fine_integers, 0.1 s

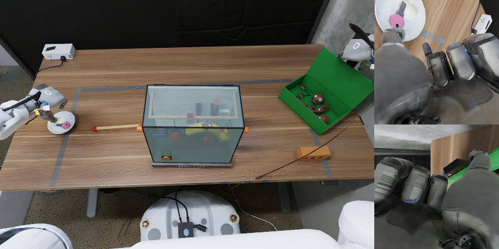R 631 -623 238, 38 -66 -64, -86 -50 1, 53, tips -68 -134 231, -66 -198 232, -28 -145 132, -7 -147 129, 13 -153 122. L 564 493 113, 18 48 -86, 97 -23 7, 39, tips -70 143 219, -70 193 220, -33 152 123, -12 153 120, 8 160 113. Camera 33 31 868, 51 -3 -86, -7 -100 0
63142,-62311,23774,21840,-12506,10082,5347,-6770,-13412,23123,-6568,-19790,23150,-2821,-14519,13175,-728,-14703,12909,1259,-15307,12219,56387,49317,11273,-21769,-17538,-6565,3935,-6996,14294,21867,-7004,19312,22005,-3287,15235,12290,-1159,15331,12023,806,15970,11337

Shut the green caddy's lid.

63167,-62353,23779,21823,-12509,10072,5573,-6743,-13472,23120,-6537,-19706,23148,-2821,-14519,13174,-725,-14697,12916,1258,-15308,12219,56314,49122,12698,-21758,-17590,-6567,4228,-6986,14319,21863,-6991,19277,22001,-3287,15235,12290,-1163,15338,12012,804,15974,11333
